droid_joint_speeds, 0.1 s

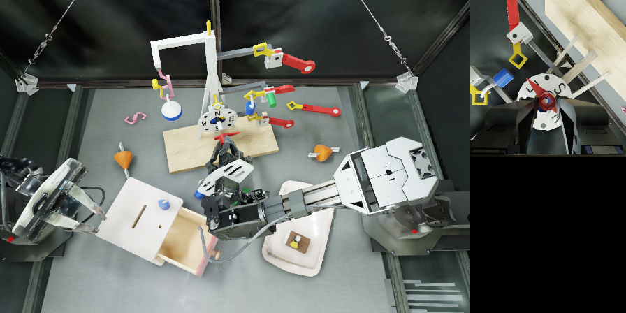R joints 8 31 1 -71 91 -105, 145 -17 152, 97 -5 -25, -16 65 -75, 19. L joints 20 -53 70 -103 48 -69, -71 198 285, -46 -89 -1, -89 46 -1, 14. Camera -196 -27 821, 42 -2 -91, -2 -100 1

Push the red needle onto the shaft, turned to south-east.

[0.00, 0.00, -0.01, -0.01, 0.00, -0.02, 0.90, 0.00, 0.00, 0.00, 0.00, 0.00, 0.00, 0.77]
